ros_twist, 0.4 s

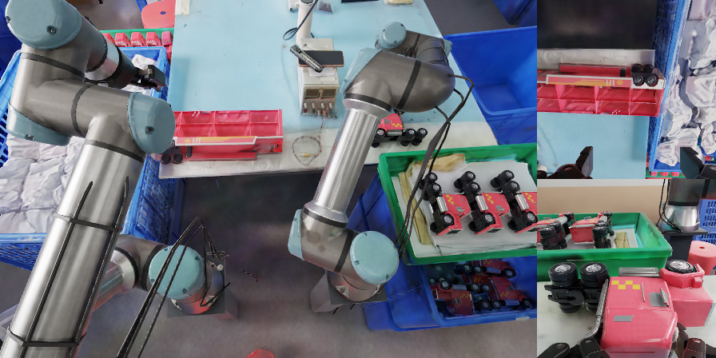R 514 -454 30, -86 3 -50, 4 100 0, 68. L 368 287 414, 48 -1 -88, 1 100 0, 87. Camera -163 25 930, 47 -3 -88, -7 -100 -1

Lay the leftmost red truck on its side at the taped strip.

right_twist: {linear: {x: -0.001, y: 0.002, z: 0.000}, angular: {x: 0.00, y: 0.00, z: 0.00}}
right_gripper: {position: 0.028}
left_twist: {linear: {x: 0.000, y: 0.000, z: 0.000}, angular: {x: 0.00, y: 0.00, z: 0.00}}
left_gripper: {position: 0.087}
